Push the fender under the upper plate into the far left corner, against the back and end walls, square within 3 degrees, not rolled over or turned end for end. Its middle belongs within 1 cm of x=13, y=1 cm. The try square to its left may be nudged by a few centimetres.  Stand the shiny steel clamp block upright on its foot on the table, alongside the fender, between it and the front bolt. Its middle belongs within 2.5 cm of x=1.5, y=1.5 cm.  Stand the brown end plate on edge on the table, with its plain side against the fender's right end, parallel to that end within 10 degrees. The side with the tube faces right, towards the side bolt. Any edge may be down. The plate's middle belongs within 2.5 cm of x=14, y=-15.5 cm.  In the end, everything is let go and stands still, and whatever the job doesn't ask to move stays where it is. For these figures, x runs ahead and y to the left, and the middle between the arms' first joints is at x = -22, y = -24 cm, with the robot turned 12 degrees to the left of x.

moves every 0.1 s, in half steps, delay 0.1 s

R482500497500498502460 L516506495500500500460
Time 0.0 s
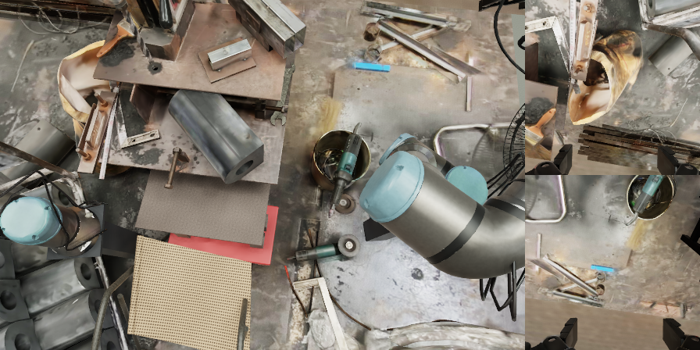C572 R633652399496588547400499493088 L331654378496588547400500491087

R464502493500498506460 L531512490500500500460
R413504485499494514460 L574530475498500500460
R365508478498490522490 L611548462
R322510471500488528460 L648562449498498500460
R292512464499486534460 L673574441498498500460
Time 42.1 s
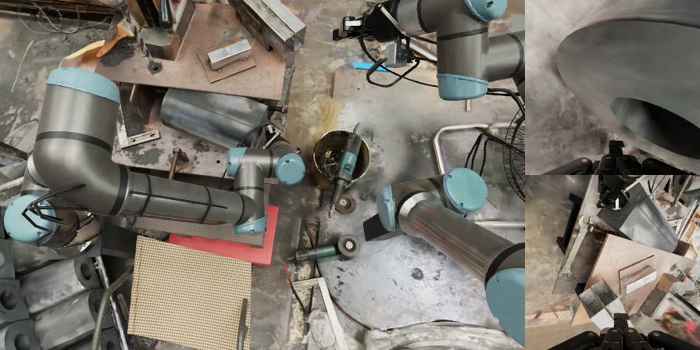C572 R540657384443572539418450472000 L502754364484575564478434572000

L480492472
L481492483
L484494493
L484496501
L486496505
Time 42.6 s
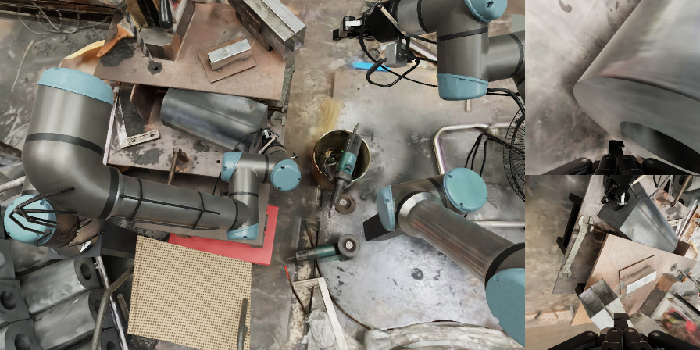C572 R540657384443572539418450472000 L499753361483575564478434572000

L485496507
L485496509
L483498513
L481498513
L477498516
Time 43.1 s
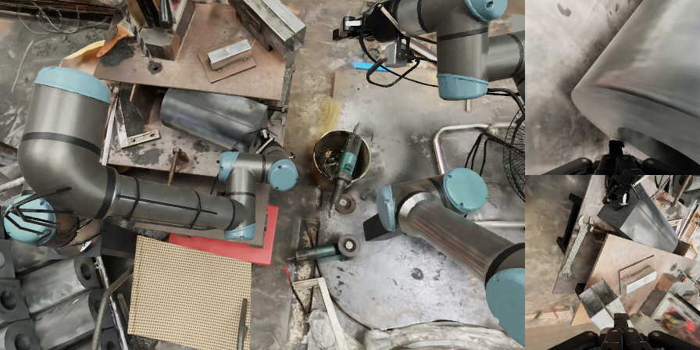C572 R540657384443572539418450472000 L499753361485575564478434572000

L475498516
L475500516
L471500518
L466500520
L466498520
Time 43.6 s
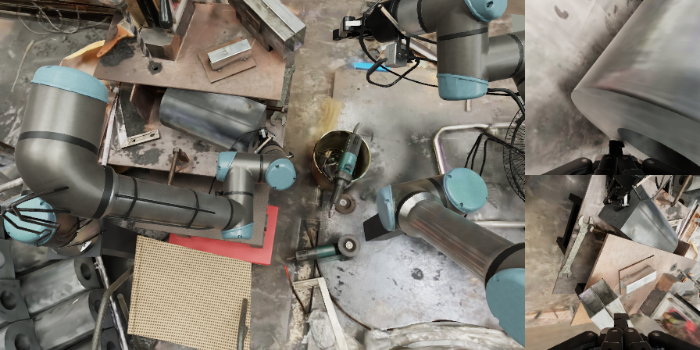C572 R540657384443572539418450472000 L498753361485575564477434572000

L462498521
L462500523
L462498523
L458496525
L456494527
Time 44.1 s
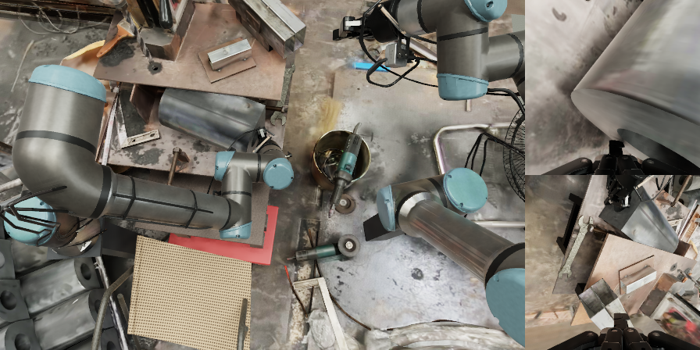C572 R540657384443572539418450472000 L497753361486576564477435572000

L500500500500500500500
hold
L512500497
L523500494
L523500494
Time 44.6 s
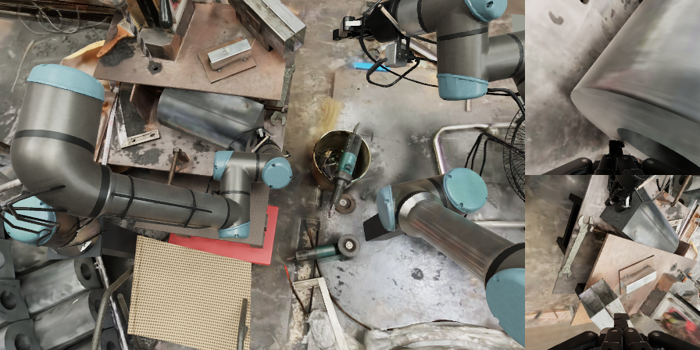C572 R540657384443572539418450472000 L496753361485576564477435572000

L519500493
L512500495
L506500496
hold
hold
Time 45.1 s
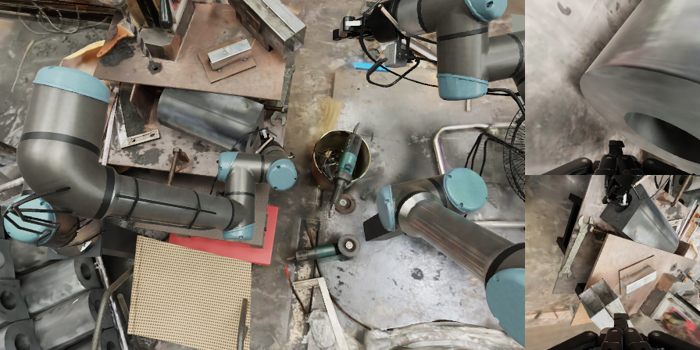C572 R540657384443572539418450472000 L499753361486576564477435572000

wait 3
L488500503
L478498502
L476496504
L478492504
L481494507
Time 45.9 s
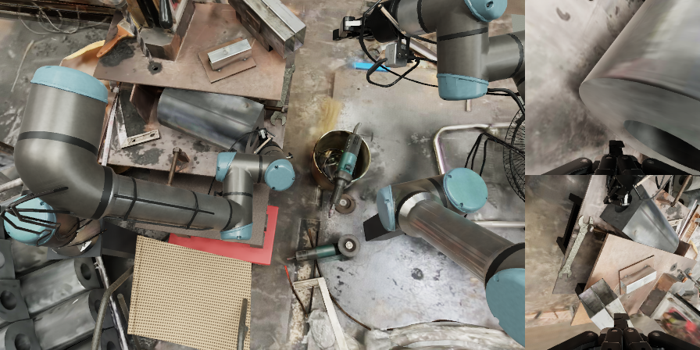C572 R540657384443572539418450472000 L497753361485576564477435572000

L485494507
L487494509
L487494509
L485496511
L483496513
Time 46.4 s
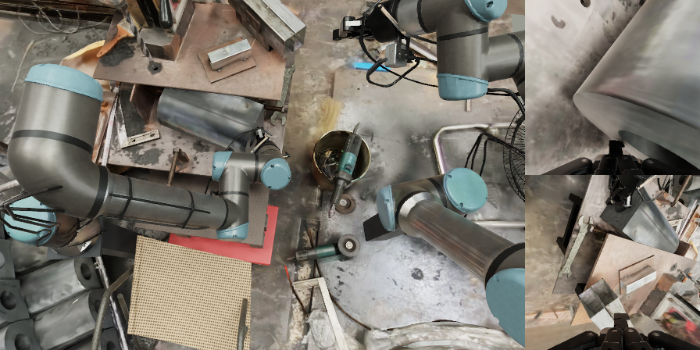C572 R540657384443572539418450472000 L495753361486576564477435573000

L483496515
L479496516
L477496518
L477496518
L472496520
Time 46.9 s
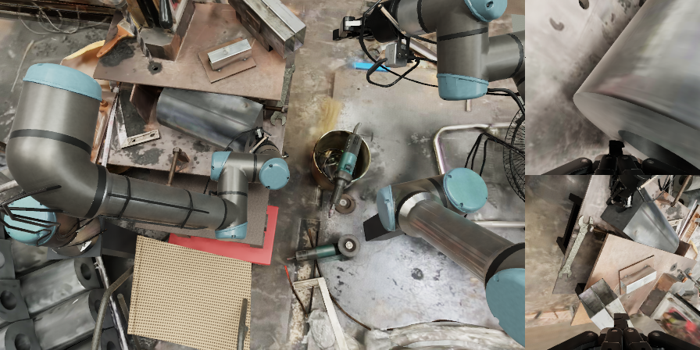C572 R540657384443572539418450472000 L495753361486576564478435573000

L472496520
L472496520
L470496522
L468496522
L466496524
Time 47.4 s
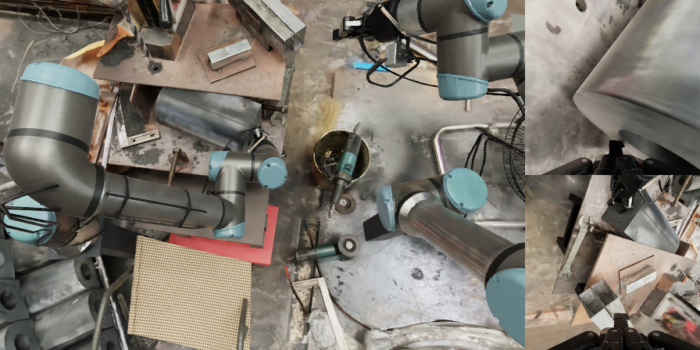C572 R540657384443572539418450472000 L494753361487576564478435573000

L464496525
L460496525
L462496527
L500500500500500500500
hold
